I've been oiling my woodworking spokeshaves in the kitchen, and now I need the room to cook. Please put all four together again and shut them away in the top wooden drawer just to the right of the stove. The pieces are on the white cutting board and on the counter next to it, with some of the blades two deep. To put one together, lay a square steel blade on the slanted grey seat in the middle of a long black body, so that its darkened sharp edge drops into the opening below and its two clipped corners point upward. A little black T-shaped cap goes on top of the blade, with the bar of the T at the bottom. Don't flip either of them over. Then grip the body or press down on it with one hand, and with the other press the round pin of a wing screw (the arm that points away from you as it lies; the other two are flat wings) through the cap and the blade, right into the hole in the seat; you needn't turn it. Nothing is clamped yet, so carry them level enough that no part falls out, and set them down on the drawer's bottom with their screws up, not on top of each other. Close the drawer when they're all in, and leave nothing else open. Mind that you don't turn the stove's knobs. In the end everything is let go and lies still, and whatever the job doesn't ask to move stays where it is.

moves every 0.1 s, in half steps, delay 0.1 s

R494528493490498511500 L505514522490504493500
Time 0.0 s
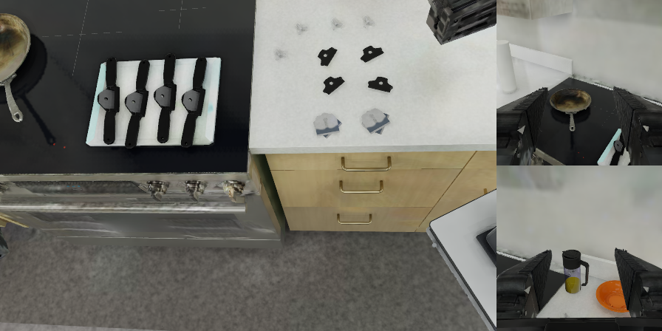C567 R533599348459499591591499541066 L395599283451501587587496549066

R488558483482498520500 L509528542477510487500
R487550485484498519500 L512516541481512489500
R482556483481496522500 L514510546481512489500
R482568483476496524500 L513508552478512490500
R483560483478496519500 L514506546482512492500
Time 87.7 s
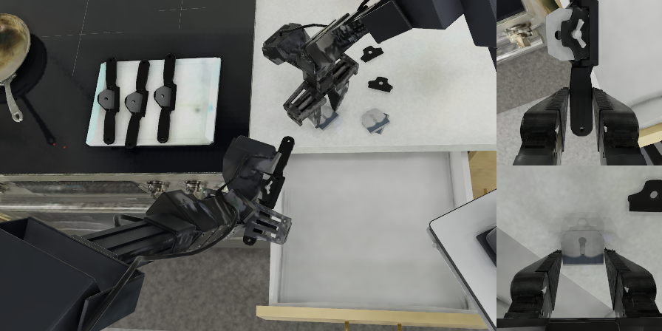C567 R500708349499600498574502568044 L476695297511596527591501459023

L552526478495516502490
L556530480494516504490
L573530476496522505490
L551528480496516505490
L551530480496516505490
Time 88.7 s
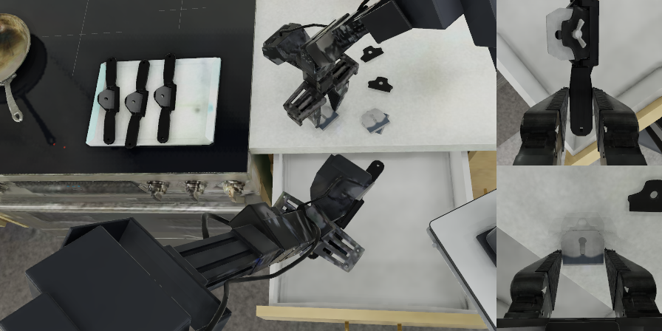C567 R500708349499600498574502568044 L502699290518596522577501436024

L551572486496510505490
L543584487497508503490
L533594491
L522600495
L510574498
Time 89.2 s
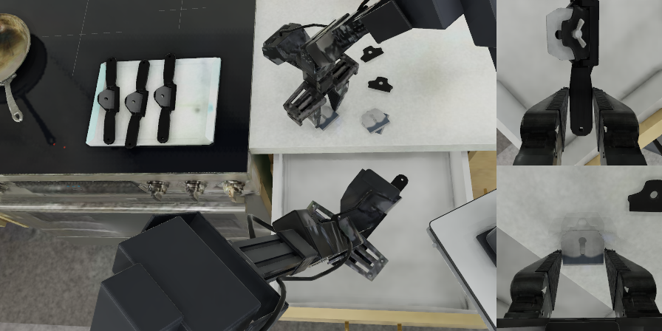C567 R500708349499600498574502568044 L512713289518596521574500433024

L516572494
L525580494
L528594491
L518570489
L529560489
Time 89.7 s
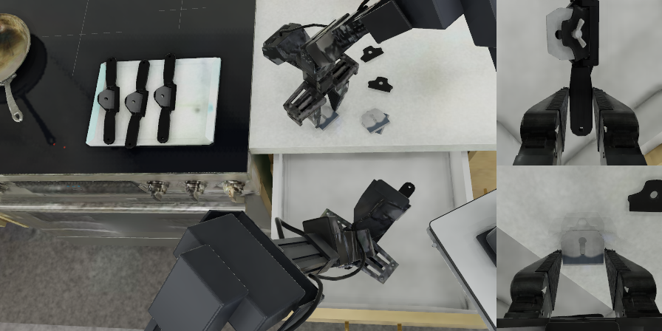C567 R500708349499600498574502568044 L517726289518596521574501433024

L542558491
L547560489
L538554485
L520552490
L506554492
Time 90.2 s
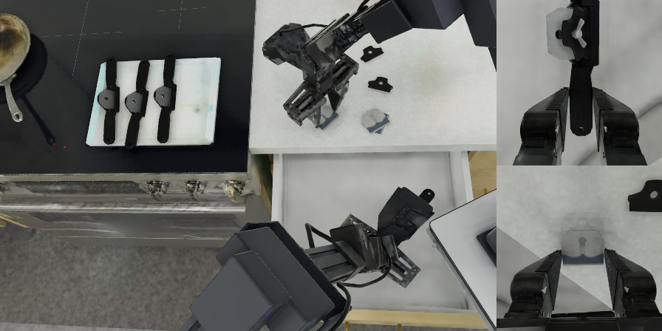C567 R500708349499600498574502568044 L528733289519596521573501432024

L496552494
L494546495
L494542493
L494540493
L493540490
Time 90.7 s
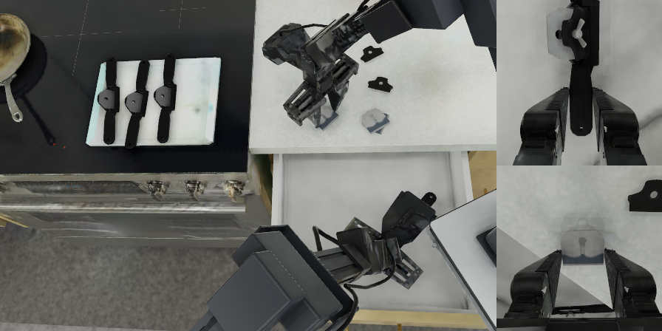C567 R500708349499600498574502568044 L529739289519596521574501432024

L493538490
L493536490
L493530490
L491526491
L491524491
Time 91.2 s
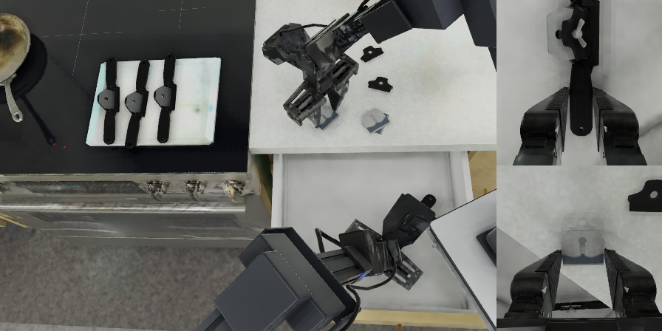C567 R500708349499600498574502568044 L529742289518596521573501432024

L493522492
L490522493
L491522491
L493516492
L495510496
hold
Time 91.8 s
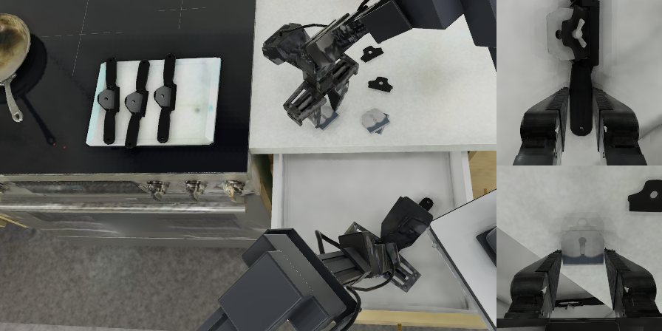C567 R500708349499600498574502568044 L528744288517596520574501432024

hold
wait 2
L498506499
L500510500
L500514500
L499514502
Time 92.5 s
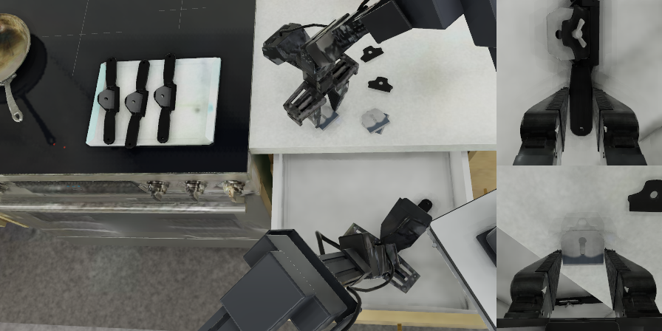C567 R500708349499600498574502568044 L528746288517596520573501432024

L501508503
hold
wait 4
L498504499
L498508499
L498508499
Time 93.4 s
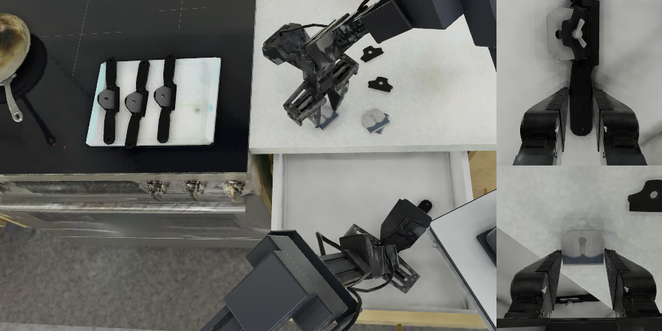C567 R500708349499600498574502568044 L528747288518596520574501432023

L496506500
L495504497499500502514
L496504498499500502511
L494504499499498502507
L495504497
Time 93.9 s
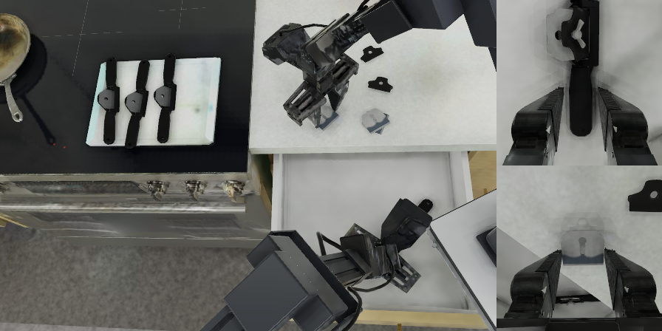C567 R500708349499600498574502568044 L529747288518596520574501432034

L496504498
L496504500
L496502498
hold
L499472502
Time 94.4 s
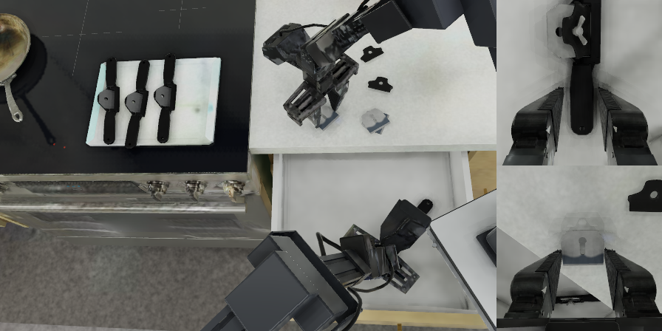C567 R500708349499600498574502568044 L528748288517596520574501432034

L498444499
L474412503
L450396508
L427392510
L411392516
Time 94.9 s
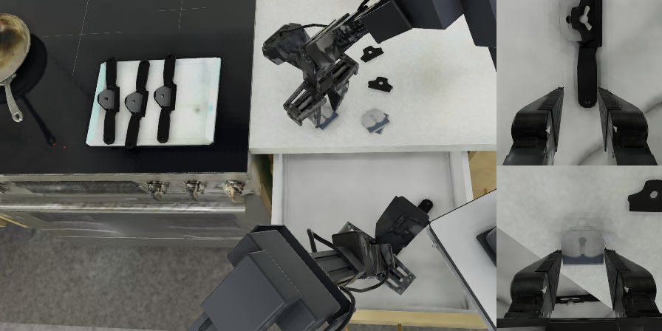C567 R500708349499600498574502568044 L521734287516597520573501431034

L424380516
L442372511
L442374515502494496506
L434384522503488495506
L425420538503480495500
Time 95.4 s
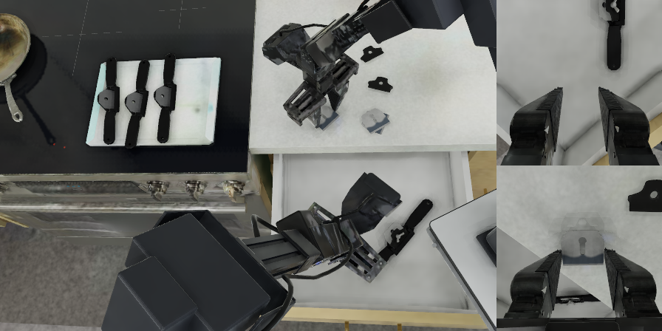C567 R500708349499600498574502568044 L508708290518596521573501432039

L423452548503476493500
L424472551505478494500
L447482537504486495500
L450482536504486495500
L446482541507484494500
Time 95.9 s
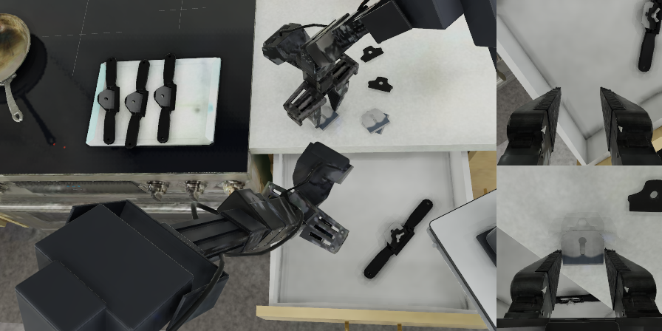C567 R500708349499600498574502568044 L495702299518595525582500443039

L434478551510480493500
L445484538507484494500
L445484538507486494500
L443486542507484494500
L434482551510480493500
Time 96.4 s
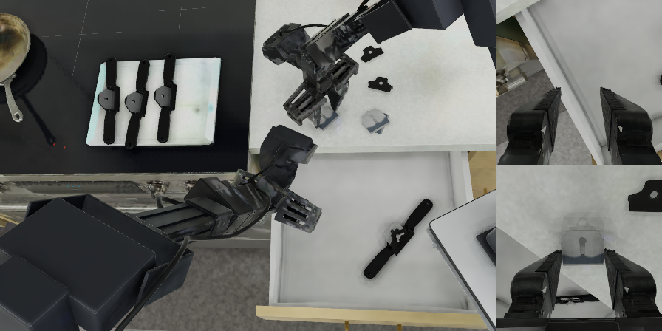C567 R500708349499600498574502568044 L484700308518593532588499452039

L446484541509484495500
L447484539509486495500
L445484543511486496500
L432484552511482494500
L446486541509484495500
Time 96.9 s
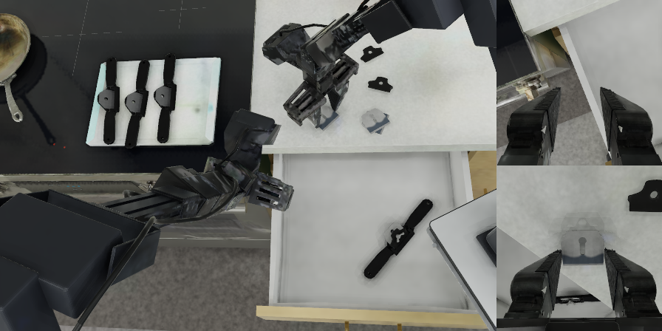C567 R500708349499600498574502568044 L471698317517590539593499463039

L447486544511486496500
L447484553513486495500
L434482562516482494500
L446488545512486497500
L447492544512488497500
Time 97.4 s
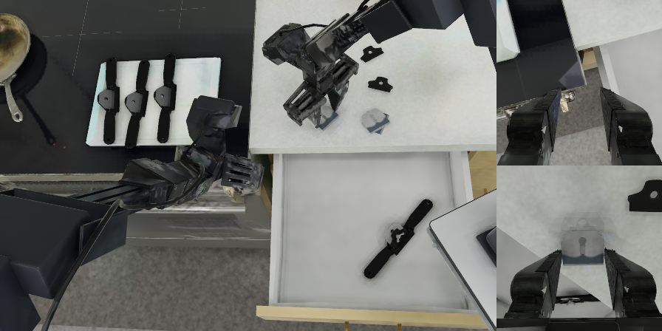C567 R500708349499600498574502568044 L459696327514587548596499473039

L445496547512486497500
L432498557512484497500
L443500542510486498500
L443500542510488498500
L443500546512488499500
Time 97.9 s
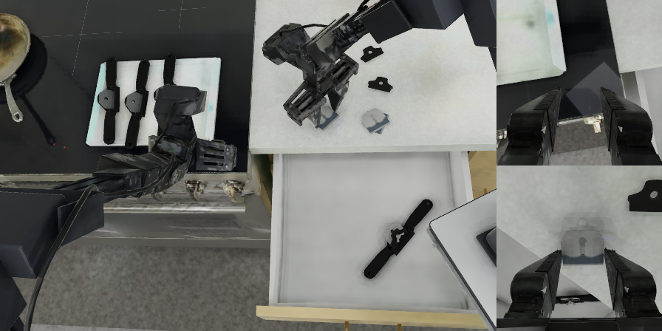C567 R500708349499600498574502568044 L449695335511583555598499482039

L433498555514486498500
L444500540512488499500
L443500542512490499500
L441500547513490500500
L435500554515490500500
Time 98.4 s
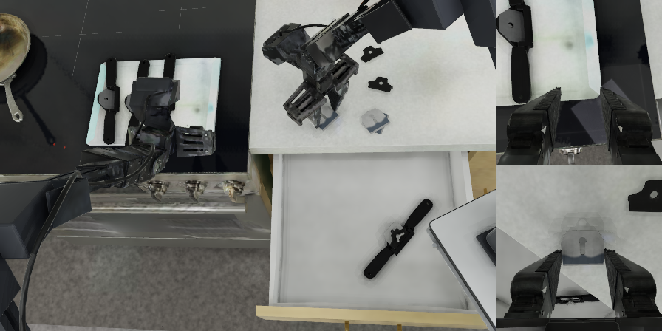C567 R500708349499600498574502568044 L438695345508577563599499489039

L441500541512490499500
L451500535511492501500
L459498532511494501500
L462496531511494501500
L463496527509494500500
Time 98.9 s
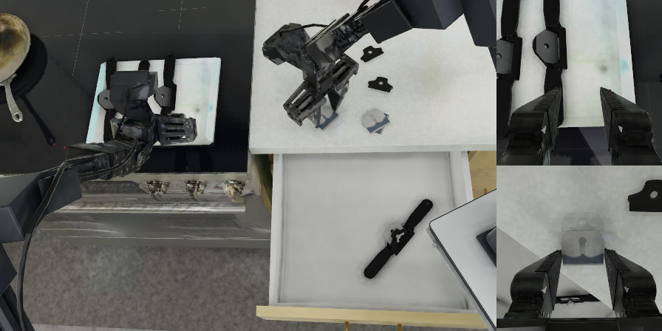C567 R500708349499600498574502568044 L429696352504573568600500494039

L468498522506494501500
L472500518506496501500
L475500517504496500500
L477498516506498501500
L477496516506496501500
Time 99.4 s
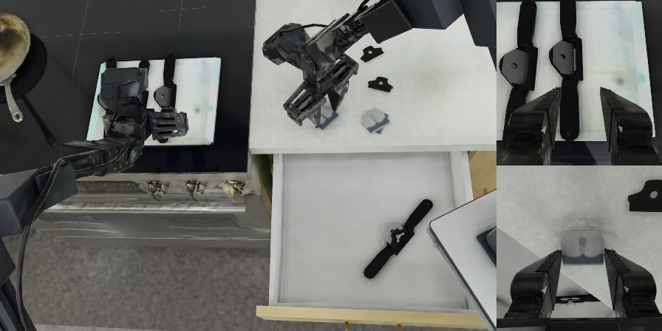C567 R500708349499600498574502568044 L425696355502571571600500496039

L477498516504496500500
L481496513
L484498506
L487496505
L489498504
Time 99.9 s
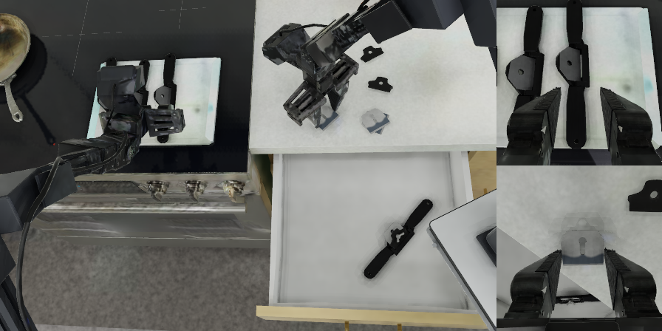C567 R500708349499600498574502568044 L423696357502570572600500497039

L489498504
L489498504
L490496502
L495498502
hold
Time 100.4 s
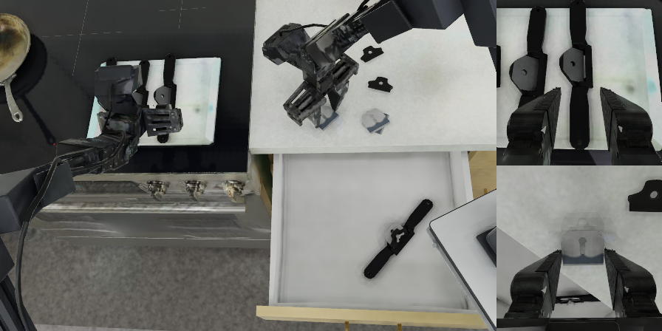C567 R500708349499600498574502568044 L422696357501570572600500498039

hold
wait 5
L501528489
L500556480
L501554478
L500546480
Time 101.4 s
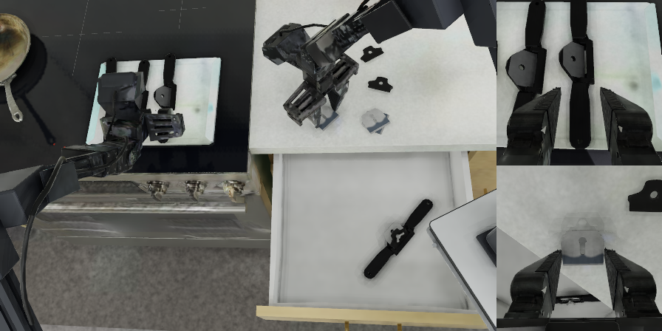C567 R500708349499600498574502568044 L422702356501568573600500498039

L500542485
L501530487
L501514494
hold
hold
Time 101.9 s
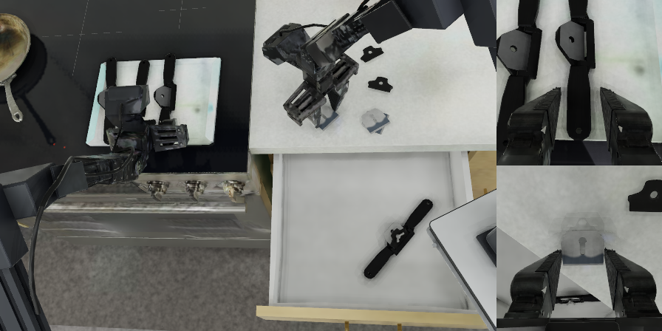C567 R500708349499600498574502568044 L422707354501569572600500499039

R471490504502488510500 L500500500502502501472
R445476510504476520500 L501500498502502501472
R423466515507470528500 L499502497500500500484
R412458523512470532500 L499500497499500502489
R409458524512470530500 L499500497499500502489
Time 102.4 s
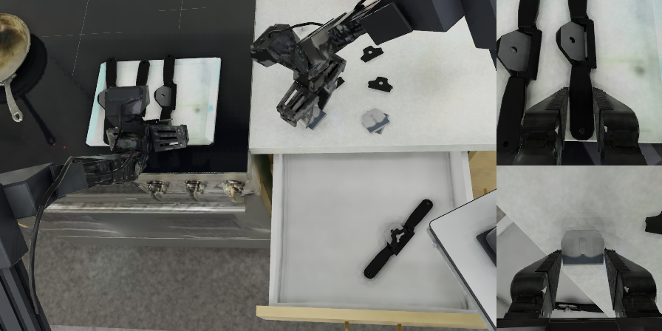C567 R491705349487599498560509580044 L422706355501569573600500498024

R409458524512470530500 L502502496498500499489
R412460523515472529500 L511474490
R417462523515474529500 L522448481498498499490
R436470519512482521500 L519440487
R437472521511484518500 L544450485504496500490
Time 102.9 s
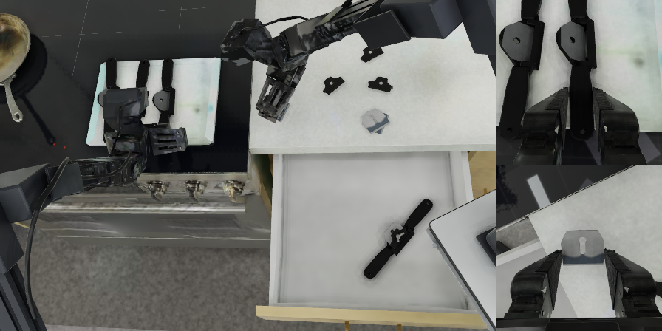C567 R476699352470595501538511592044 L422703351500571571600500500024

R435476521513480519500 L565468473506496501490
R439482518511482518500 L571476471504494500490
R433488515513480519500 L570486473507494499490
R422490517517476521500 L567498469505492498490
R412492519520472523500 L544516481504494500490
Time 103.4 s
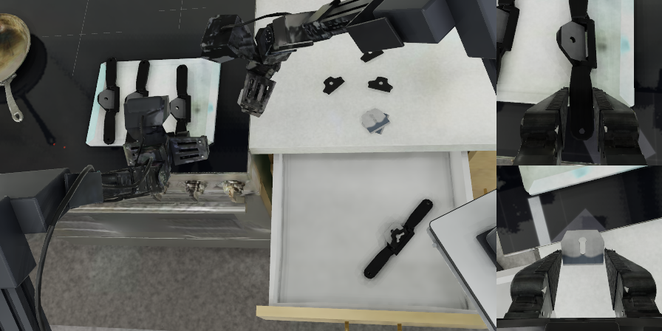C567 R463696355457590504520505598044 L434703344496570571600500505024

R407494516522472524500 L528532493
R410496518523474522500 L511528496
R419496518519478520500 L505512503
R438498515515486516500 L506502505
R451506510510492511500 L505502504
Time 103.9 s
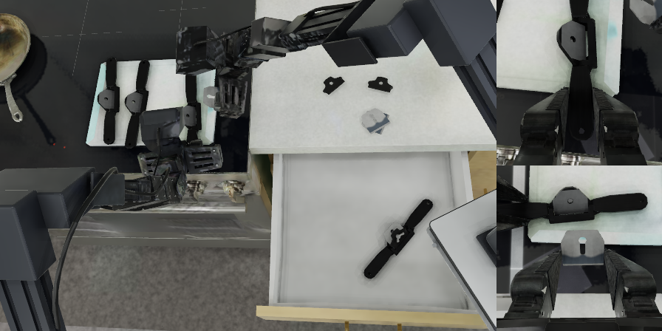C567 R447696357444583507498491600044 L437707342495570572600501506024

R461516504506496507500 L507500503
R465518499504498506500 L507502503
R470514499505498504500 L505500503
R475512502503498503500 L506500501
R477508502503498503500 L506502501
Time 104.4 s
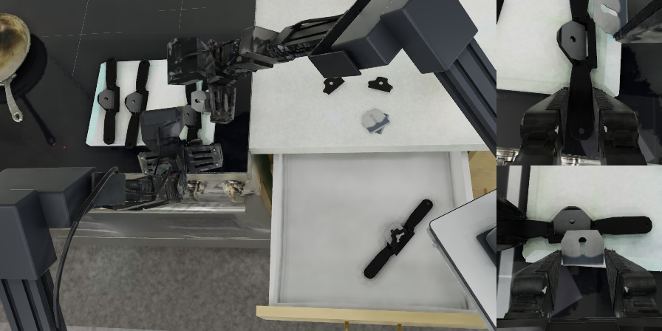C567 R441700357442581508495487599044 L437707343495569572600501507024

R479508503 L506502501
R479506503502498505500 L504500500
R478506501502498505500
R482504501 L503500497
R486498502 L503500497500500500514
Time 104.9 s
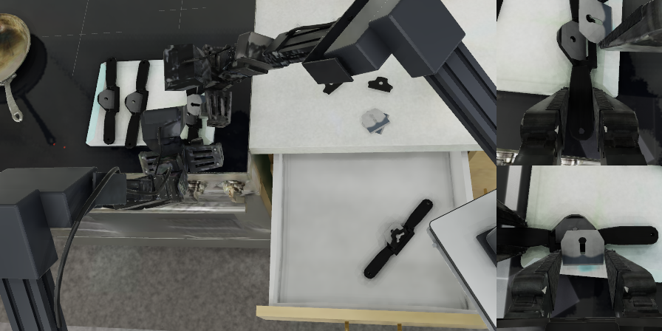C567 R439702356440580508494486599044 L437707343495569572600501506024

R489498504
R491496505 L501500498500500500496
R490494507 L494500499500500500490
R494496504 L492500498500498500495
R497498501 L492500498
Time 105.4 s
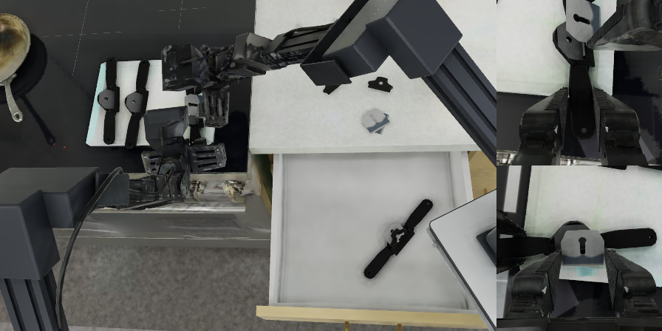C567 R438702357440579508494485599044 L439707343496569572600501505025

L492502498
L494500499
L495502497500500500487
L496500498500500500487
L496500498500500500488
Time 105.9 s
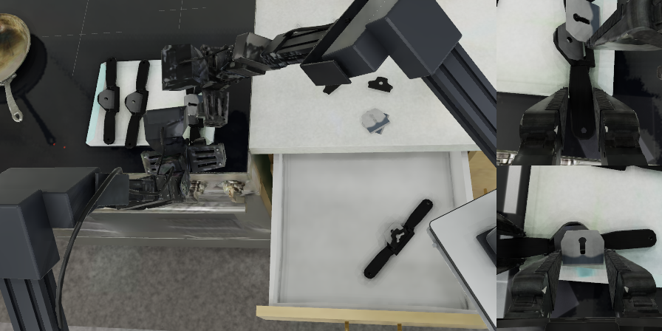C567 R437702357440579508494486599044 L438707343496569572600501505024

L497500501500500500488
L497500501500500500488
hold
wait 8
R486500496502496501500
R474504494503492499500
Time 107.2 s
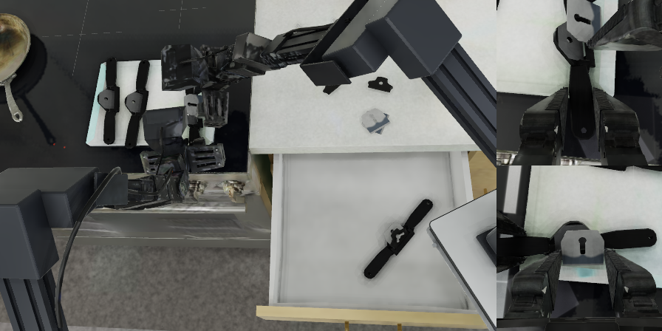C567 R437701357439579508494485599044 L438707343496569572600501505024

R465504490503488499500
R465508486503488499500
R476504491502492501500
R490508498
R501512503
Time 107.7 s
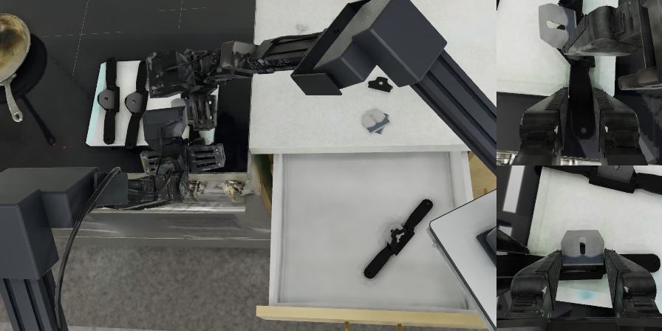C567 R431702355439579506487483598044 L438707343496569572600501505024

R505514504
R507516503
R506510505
R506506507
R505504503496502498500
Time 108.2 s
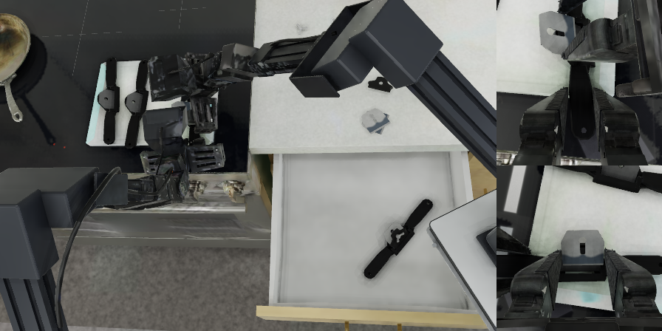C567 R431704354438579505487483598044 L438707343496569572600501505024

R506506501
R507504499494502499500
R506504496494502499500
R507506499487502499500
R505506503479502497500
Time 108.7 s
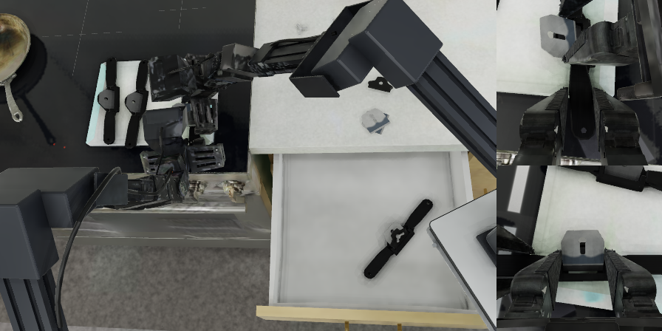C567 R431704353439579503487487598044 L438707343496569572600501505024

R506508505476502495500
R508508512476502495500
R507506514486502498500
R508504515
R508504512
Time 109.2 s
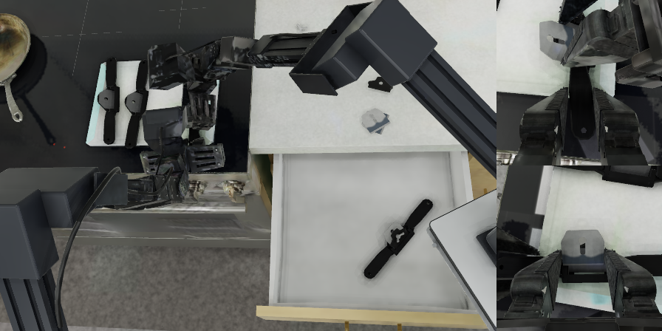C567 R431705353440580492486500599044 L438707343496569572600501505024

R506504511
R506502511
R507502510
R507502510
R507504510
R507504510
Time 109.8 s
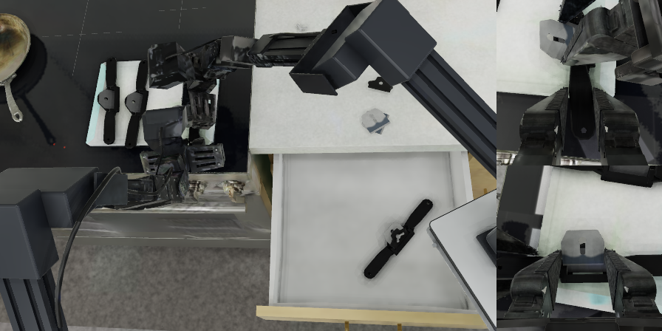C567 R431705353440580491487501599044 L438707343496569572600501505024

R507502510
R506502505
R506502505
R506502507
R506502505
R505502504
R504502506
R505502504
R504502506
R503502503
R503502503
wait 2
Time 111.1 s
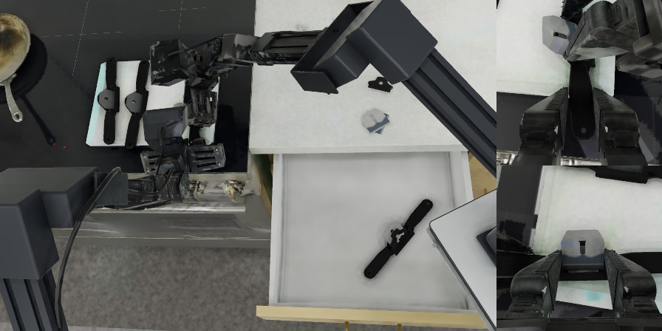C567 R432706355441580492488501599044 L438707343496569572600501505024

R492494494
R493494492
R493496492500498500514
R493494492500498500510
R494496493500498500505
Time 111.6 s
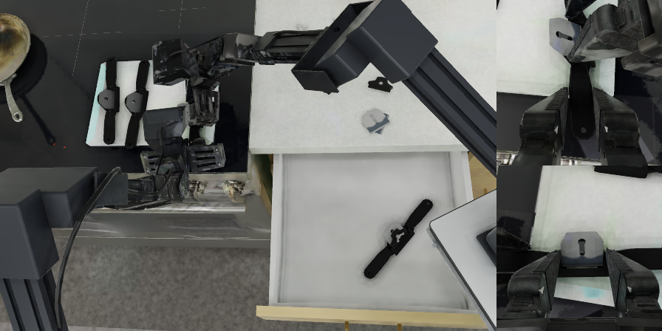C567 R432706355441580492488501599053 L438707343496569572600501505024

R492494494
R492494494
R492494494
R494494495
R494496495
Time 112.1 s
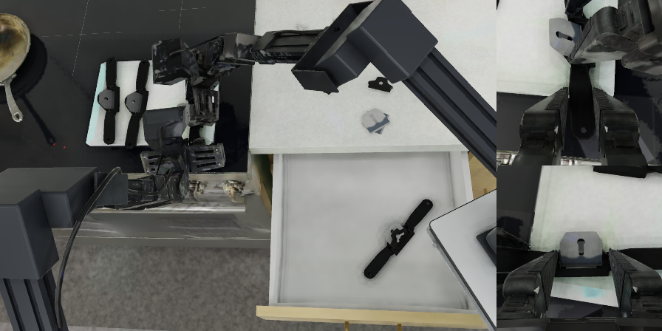C567 R432706355441580492488501599053 L438707343496569572600501505024

R528466502498502499482
R562436509497506497482
R583440521494514493489
R592462539492522488500
R587488536492524485500
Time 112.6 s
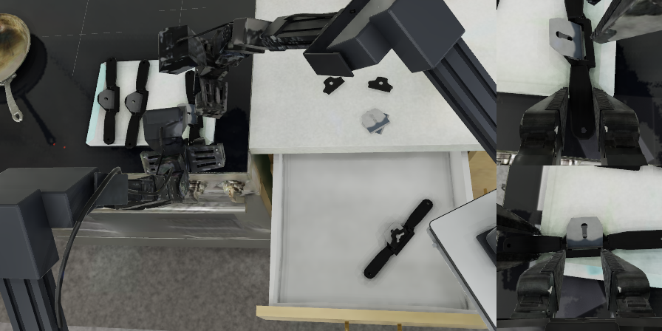C567 R442697357443582493494505600036 L438707343496569572600501505024

R586494533490524484500
R588494530490526484500
R580494528492524485500
R582496532493526486500
R587498532492526483500
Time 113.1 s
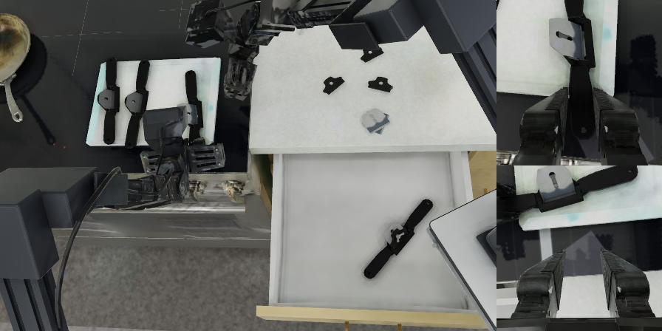C567 R457696363451587497514512598036 L438707343496569572600501505024

R582500527493524486500
R583500530493526486500
R586500529493528486500
R578500527493524486500
R582502527493526486500
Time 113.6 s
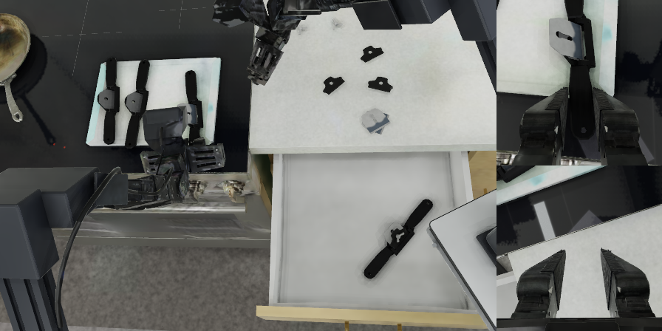C567 R472696369460592501535514593036 L438707343496569572600501505024

R588506525493528486500
R579506524495526487500
R582508527495526487500
R587508527495528487500
R579508524497526488500
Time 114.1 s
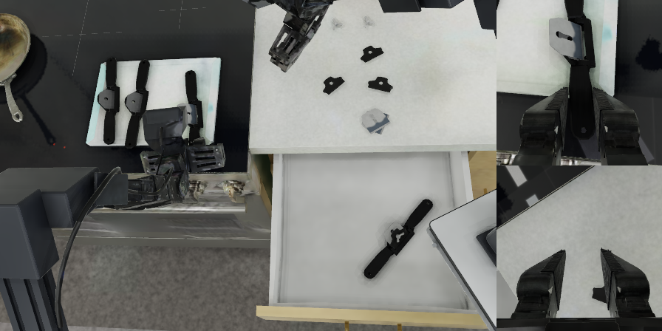C567 R487697375469595504554514583036 L438707343496569572600501505024

R583508525497528488500
R585510526495530487500
R578512523497526488500
R581512525497526488500
R586514524497528488500
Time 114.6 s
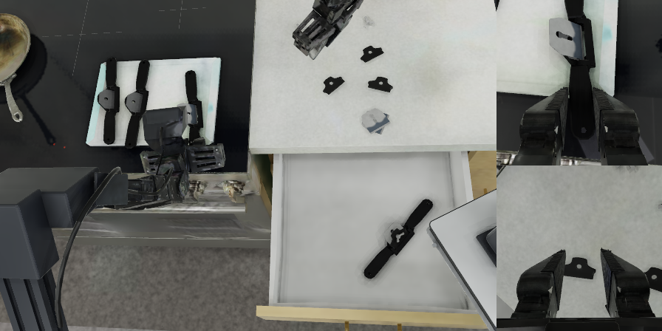C567 R501698382478597508572511569036 L438707343496569572600501505024

R577516518496526489500
R584520519497528488500
R583522516497528488500
R577524514497526488500
R557522505495516491500
